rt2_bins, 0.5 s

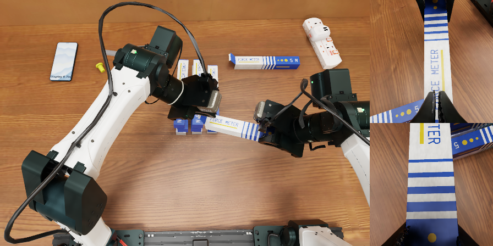R 248 -169 189, 17 47 -87, 94 -33 0, 32. L 296 -33 224, -22 -76 -62, -94 34 -7, 4. Camera 68 26 801, 34 0 -94, -3 -100 -1

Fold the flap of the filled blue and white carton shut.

0 128 128 128 128 128 128 176 128 128 128 128 128 128 249
